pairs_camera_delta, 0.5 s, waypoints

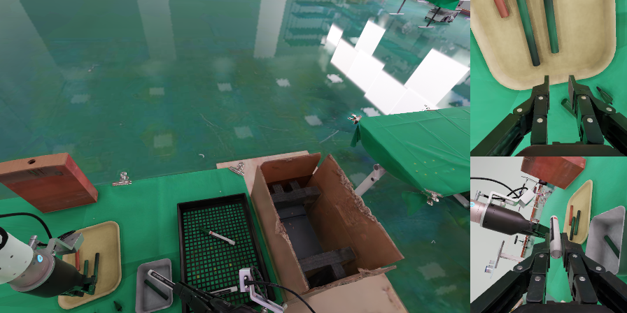R -135 323 511, -90 -27 33, 21 40 89, 13. L -419 381 590, -8 65 75, 98 -8 18, 22. Camera 778, 7 -65 -75

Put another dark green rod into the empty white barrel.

R: position x=+0 y=+0 z=+0 rotation rx=+0.0 ry=+0.0 rz=+0.0 grip=-13 | L: position x=-36 y=-16 z=+10 rotation rx=+0.8 ry=-5.8 rz=-7.6
